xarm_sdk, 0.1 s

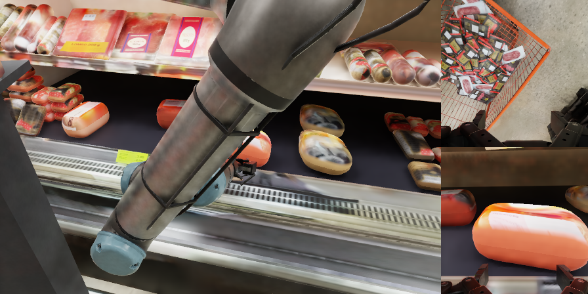R -413 -511 36, -32 -83 -46, -93 36 -1, 88. L 379 312 796, 47 1 -88, 0 100 2, 87. Camera -295 124 508, -12 -82 -55, -99 14 0
right.set_servo_cartesian([-412.6, -511.1, 36.1, -179.1, -62.6, -112.2])
right.set_gripper_position(850)
left.set_servo_cartesian([379.2, 311.5, 795.8, 178.9, 28.2, 179.5])
left.set_gripper_position(845)

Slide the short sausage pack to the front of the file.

right.set_servo_cartesian([-415.5, -509.9, 35.8, -180.1, -62.9, -111.1])
